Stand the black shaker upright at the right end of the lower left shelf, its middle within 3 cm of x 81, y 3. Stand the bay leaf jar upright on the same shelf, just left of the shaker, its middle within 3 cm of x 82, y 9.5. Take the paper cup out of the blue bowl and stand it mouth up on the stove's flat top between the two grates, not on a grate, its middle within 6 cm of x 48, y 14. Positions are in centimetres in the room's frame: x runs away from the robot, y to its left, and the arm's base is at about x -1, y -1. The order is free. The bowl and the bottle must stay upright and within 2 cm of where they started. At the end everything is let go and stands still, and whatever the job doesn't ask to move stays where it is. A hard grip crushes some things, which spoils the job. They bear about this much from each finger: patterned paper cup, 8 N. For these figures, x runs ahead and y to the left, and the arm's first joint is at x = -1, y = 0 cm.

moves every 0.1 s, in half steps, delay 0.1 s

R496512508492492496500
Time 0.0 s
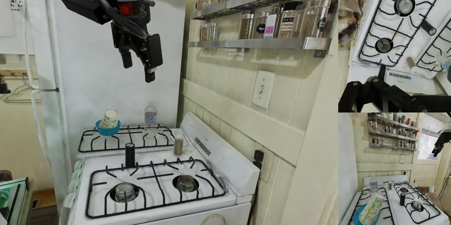C518 R481518369508593536434478572087e357464327

R493524518482484493500
R487538529471474487500
R488548537465466482500
R486552539463462480500
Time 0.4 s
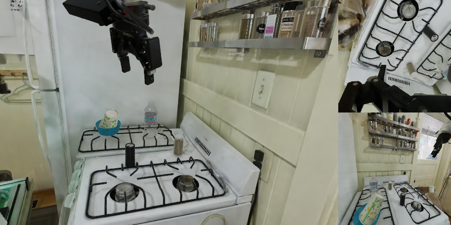C518 R480521372508595529429485569087e357464327

R484552537463460478500
R482550533463460478500
R482548531463460478500
R480546531463460478500
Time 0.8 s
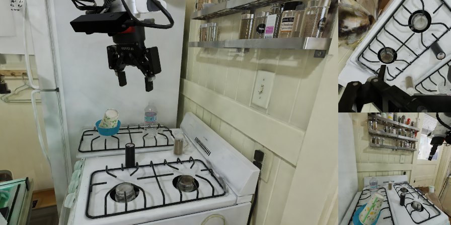C518 R478531379513599510415506553087e356464329

R480546531465458478500
R480546531465458478500
R479546529465458478500
R479546529465458478500
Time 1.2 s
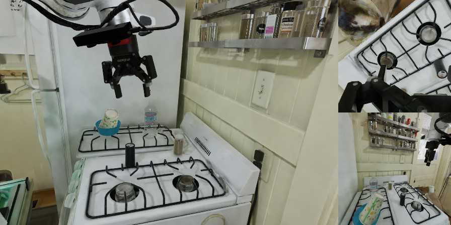C518 R475539385522597494408522533087e355464331

R479544529467456478500
R481544529467456478500
R481542529467456478500
R479542529467456478500
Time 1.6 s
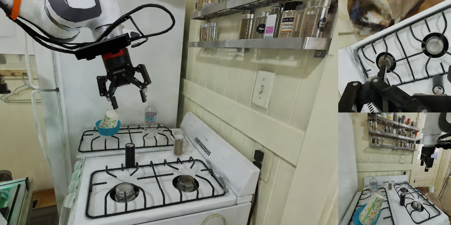C518 R472546390534593483407535508087e354464332

R479542529467456478500
R479542529467456478500
R481542529467458478500
R482542531469458480500
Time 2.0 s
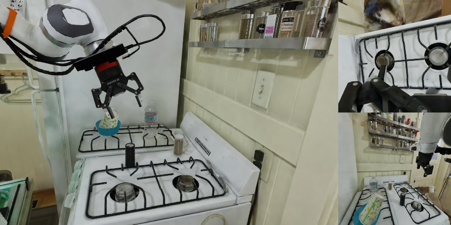C518 R469554395547585476412543480087e353464334

R482542533469458480500
R482544535469460480500
R484546535469460480500
R484548537471460479500
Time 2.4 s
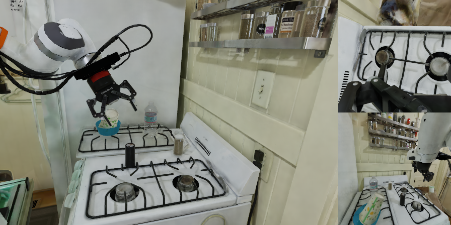C518 R467559399559577474422546457087e352464336

R484550537471458479500
R484550537471458481495
R486550535471460481495
R486548535471460481500
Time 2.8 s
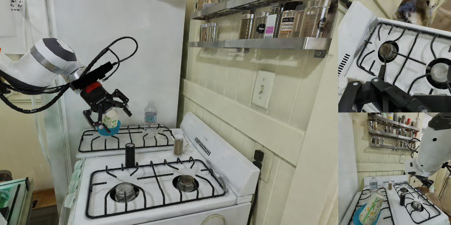C518 R463566404572566477439544434084e353463339

R486550535473460483500
R486550535473458483500
R486552535473458483500
R484552535473458485500
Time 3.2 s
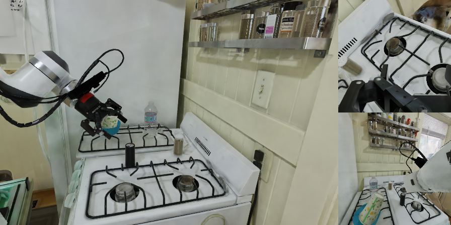C518 R461573409582555484459537416082e355462344

R482552535473458485500
R484552535473458485500
R484550533473460483500
R484550533473460483500
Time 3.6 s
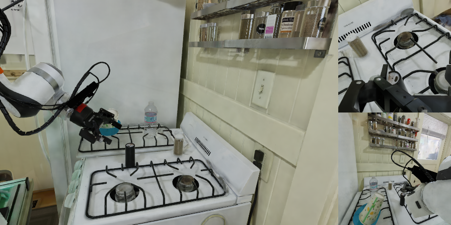C518 R457580414588547497483525405082e359461350

R486548533475462485500
R491538524483472489500
R493534520486476491495
R495528518488478491495
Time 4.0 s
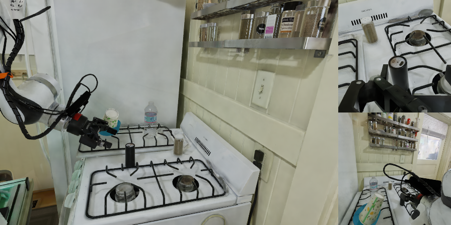C518 R454586418591540509505512401082e366460356

R495526518488478491500
R495522514490482493500
R497518510494488494500
R498516508496488494500
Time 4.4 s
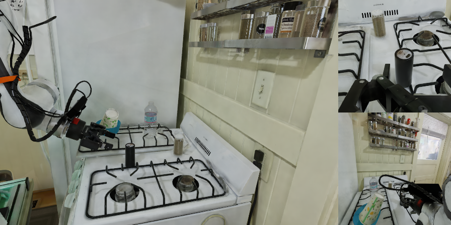C518 R453590421591538516515505401077e371460359

R498514510496488494500
R498516510494486494500
R498516508496488494500
R500512504498492496500
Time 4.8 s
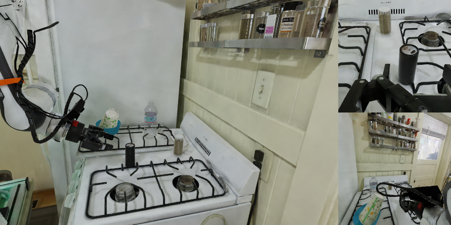C518 R452591422591537520521501402077e373460361

R502508502
R504504502
R504500502
R504498502
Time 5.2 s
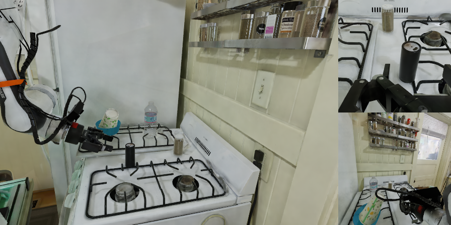C518 R452592422591536522524499403077e375461362

R504500500
hold
hold
hold
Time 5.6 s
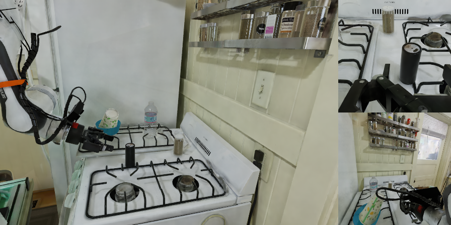C518 R452592422591536522524500403077e376461363

hold
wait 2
R520518505
R543538510
R563554513500500502495
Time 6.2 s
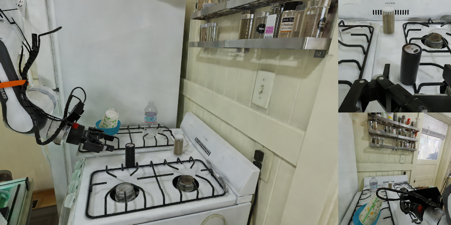C518 R453592423591534523525500403077e378461364

R575566518498504506495
R579562520498504506493
R575552522498506506500
R565540521498504504495
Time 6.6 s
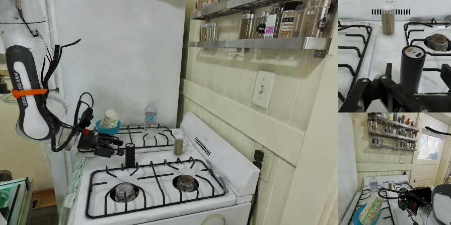C518 R464599424591534524525501403069e394464369

R557528519
R541516514496502502492
R526510509494502502494
R516506505494500500490
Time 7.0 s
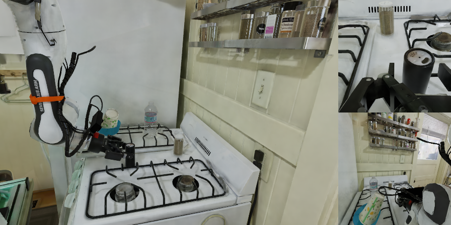C518 R469602426591535523524503403063e402467371

R512502505494500500494
R510502503494500500460
R510502502494500500460
R508504502494500500460
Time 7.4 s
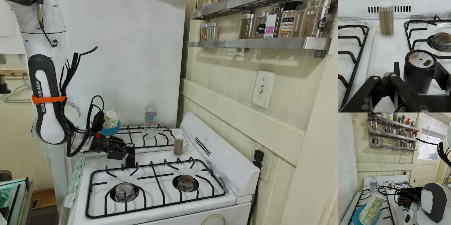C518 R471602427591535523524502403043e403467371

R504504502496500502460
R500504502496500502461
R498504502498500502461
R496504500500500502461
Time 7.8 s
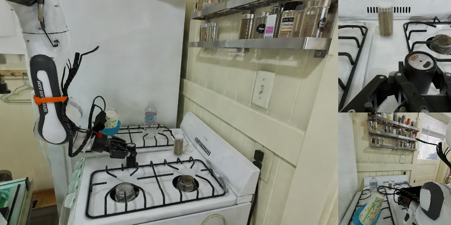C518 R472602427591535522524500403040e403467371

R494504500
R494504500
R494504500
R494504500
R492486498
R490466498
R492422498500500500490
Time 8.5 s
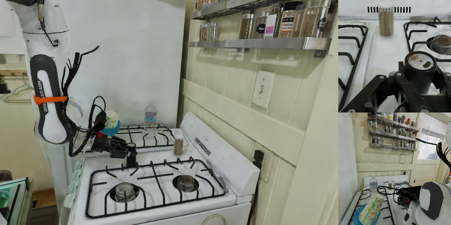C518 R471602427591536522524500403040e401466370

R496376496502500494490
R514330497503500484490
R514348493505500482490
R519338489505500476490
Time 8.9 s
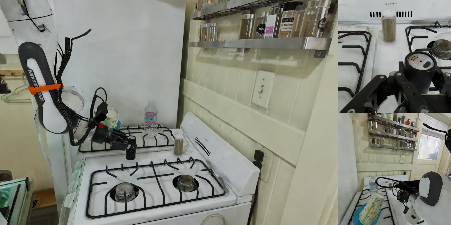C518 R472589430590537523524502403040e389462365

R531340484505500472490
R547332484506502468490
R557326487508502466490
R562322493508502466490
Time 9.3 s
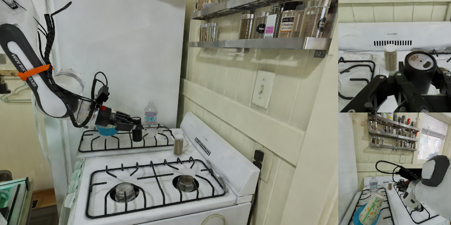C518 R479569430594526524524502403040e374460358

R564322501508500464490
R566322503508500464490
R568326505506500466490
R570328503506500466490
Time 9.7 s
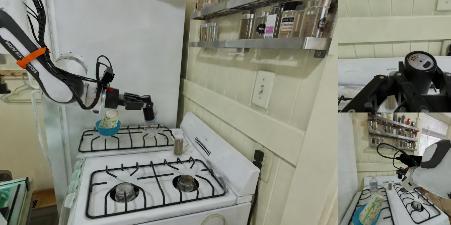C518 R488546432596510525524503403040e367460353

R572328502506500466490
R570330505506500466490
R570330505508502466490
R568330507508502466490
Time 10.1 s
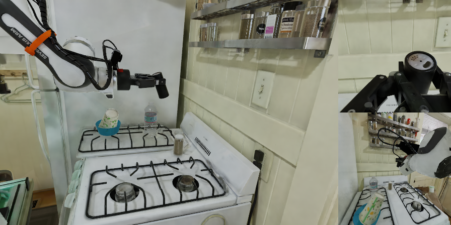C518 R499523434597495525525504403040e366460352

R568330507508502464490
R571330509508502464490
R573332510508502464490
R575336514508502464490
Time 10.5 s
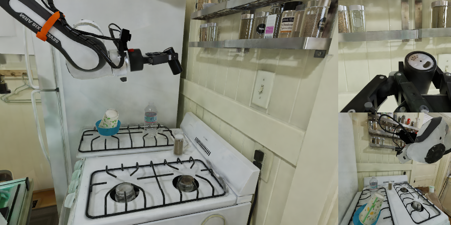C518 R507503435595482524525504403040e367460352

R579342518508502466490
R583346522508502466490
R593360527508502470490
R604372531507500472490
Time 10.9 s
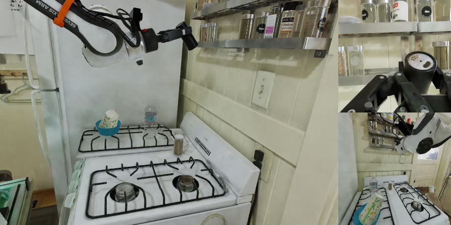C518 R517481437592467523526505403040e373460353

R592408529505500478490
R573436524503500484490
R551458521503502488490
R533464518503502490490
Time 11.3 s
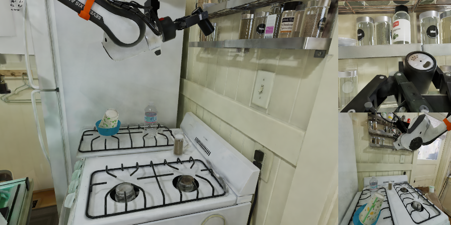C518 R529470439589460522526505404040e383460356

R523462515503500490490
R517462511503500488490
R516462509501500488490
R516462507501500488490
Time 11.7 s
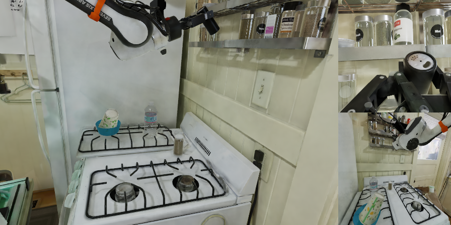C518 R533469441588459522526505404040e388461358

R512466505502502490490
R506468504503502490490
R502470504504500492490
R498472502504500492490
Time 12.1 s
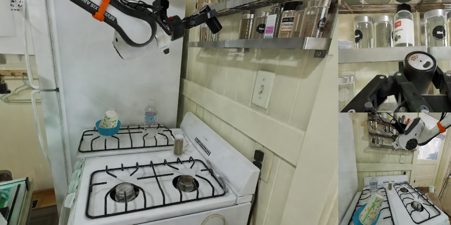C518 R535468442588458522526504404040e390461358

R496472502502500492490
R496472502502500492490
R496476502502500492490
R496484502502500494490
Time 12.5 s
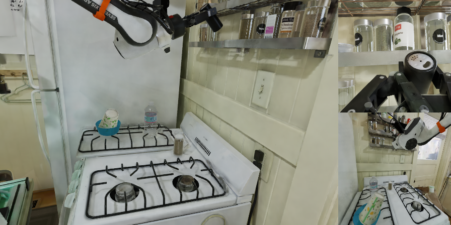C518 R535466442587456522526504404040e390461358

R498492502
hold
hold
hold
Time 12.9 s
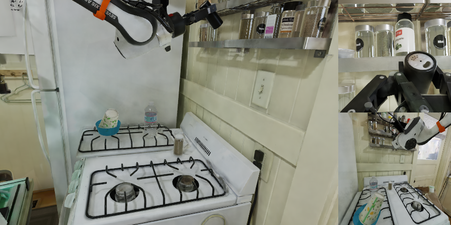C518 R535464442587455521526504404040e390461359

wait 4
R522514507500500504490
R545528514498500506490
R565542519497500512490
R579550524495500516490
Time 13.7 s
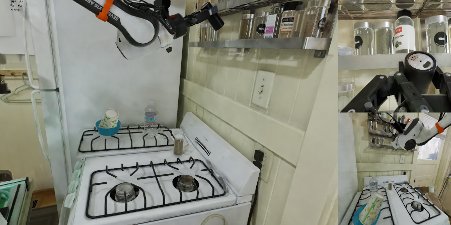C518 R537466443587455521526505404040e392461359

R577548526491500526490
R569542525486500537490
R557530519484500545490
R545518516482500549490
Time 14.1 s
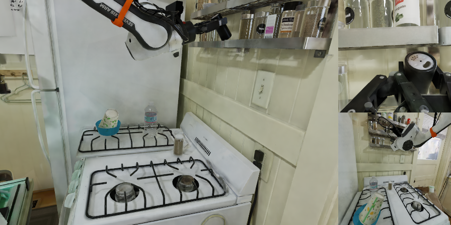C518 R549475446593470523525504403040e401464361

R535510516483500551490
R531508518483498551490
R529510523483496551490
R529512525483496551490
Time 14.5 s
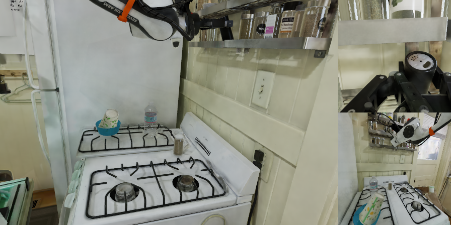C518 R553476446597494522522504403040e404465361

R527514527484494547490
R523514527484492543490
R517510525488490535490
R515506523490490531490
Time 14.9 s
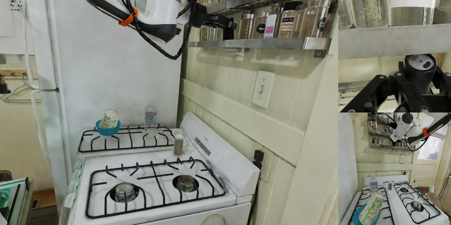C518 R557479447595522520520502402040e409467362

R511504523489492529490
R509506520491492520490
R505510518493494514490
R501508516496496508490
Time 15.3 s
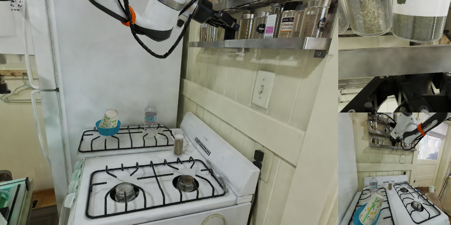C518 R559480448592533522523501403040e412468362

R499508514498498506490
R497508512
R497508512
R497508512
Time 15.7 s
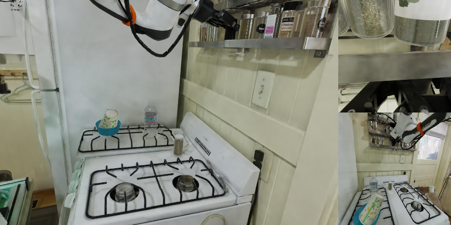C518 R560480448592534522523501403040e413469362

R497508512
R497508512
R497508512
R497508510
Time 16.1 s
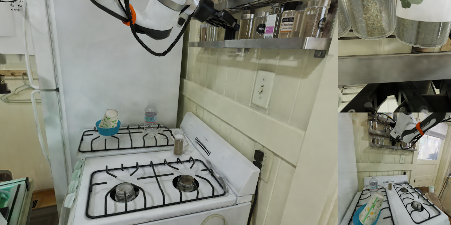C518 R560480448591535522523501403040e413469362

R496508506
R498508504
R498508502
R498508502
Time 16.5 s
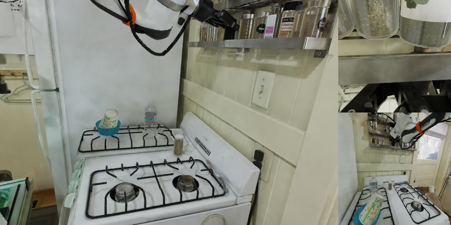C518 R559480449591535522524501403040e413469363

R498508502
R498508502498500500519
R498508502498500500519
R498508500500500500519
R500502498500500500512
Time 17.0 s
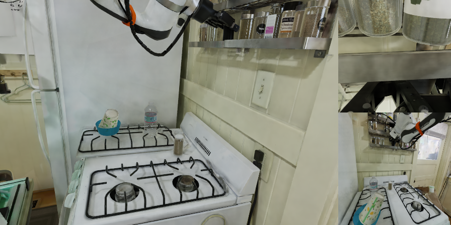C518 R559481450590536522524500403050e413469363

R500490490
R497482488
R497480488
R498482490
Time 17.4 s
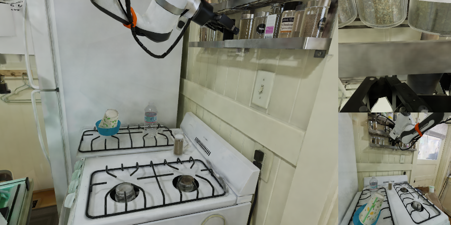C518 R559483450590537522524500403059e414469363

R498486492
R498492496
hold
hold
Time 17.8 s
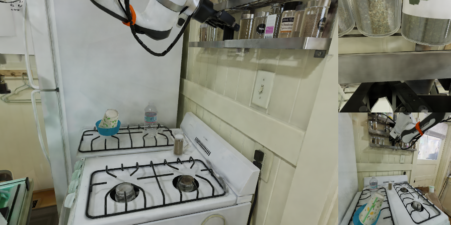C518 R559480449591536522523500403059e413469363

R478504495
R460504492
R431506483
R409506475
R402508469
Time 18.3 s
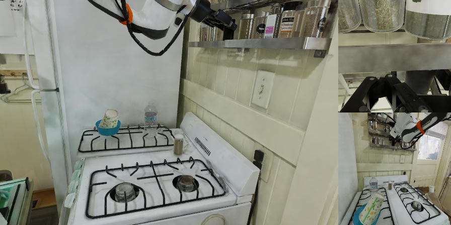C518 R555480450591536523524500403059e409467362

R398524465
R398542465
R402556469498504500500
R417576474498506500505
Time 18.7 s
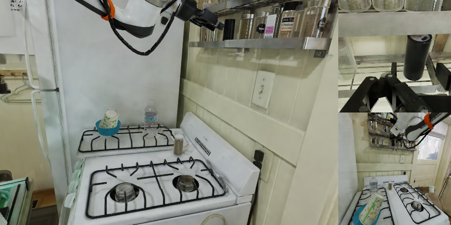C518 R543481447591536523524501403059e398463359

R429588482500508500505
R439596487500508500505
R456574492500506500500
R460572494500506500500
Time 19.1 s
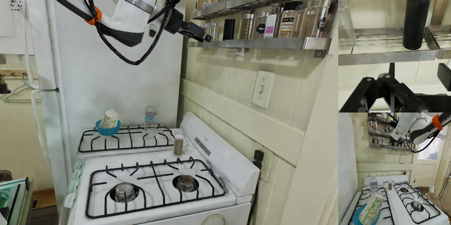C518 R534493445591536520522500402064e391461358

R462572496500508500500
R458582498500510498500
R464564498500508498500
R464566500500508498507
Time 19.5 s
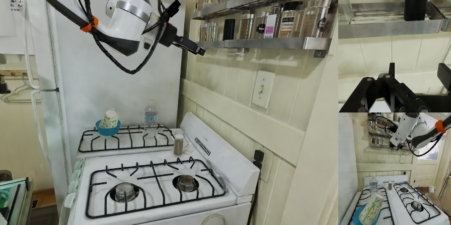C518 R529505445591537518519501402064e390461358

R464568498500508496507
R462578498500508496505
R466562498500506496500
R468564500500506496500
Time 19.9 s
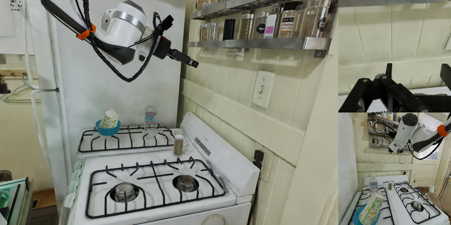C518 R524518445591538515516500401071e389461358

R468568502500504496500
R466580504500504496500
R472564505
R474568507500502496504
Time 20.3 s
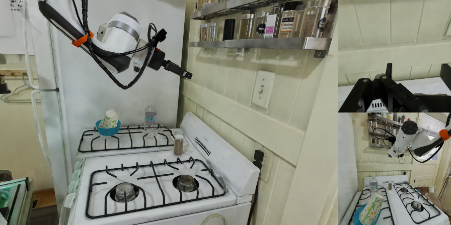C518 R521526444592537514515500401071e389461359

R476572509502502496505
R475586511
R479570513
R479574515
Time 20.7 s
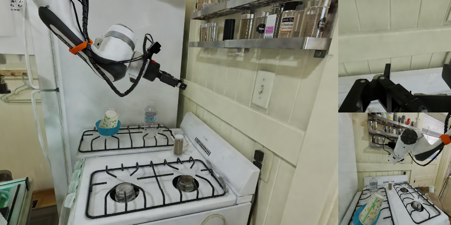C518 R516539444592537512513500401075e390461360

R479576515502498496500
R477586515
R481570515
R481572517500496498500
